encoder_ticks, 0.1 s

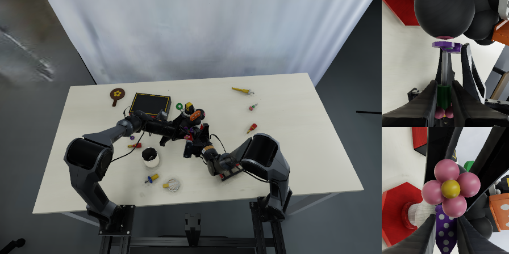R joints 58 110 -34 42 -56 -80, 323 -29 110, 88 32 -35, 43 -24 87, 19. L joints -21 101 -56 -70 47 4, 295 14 141, 10 -73 -67, 36 -60 71, 13. Camera -161 4 934, 53 -2 -85, -5 -100 -1
2713,3305,1662,2530,1414,1139,19,1806,3198,1414,1253,2578,2088,13

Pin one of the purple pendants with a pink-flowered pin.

2713,3305,1662,2530,1414,1139,5,1816,3221,1397,1252,2584,2097,0
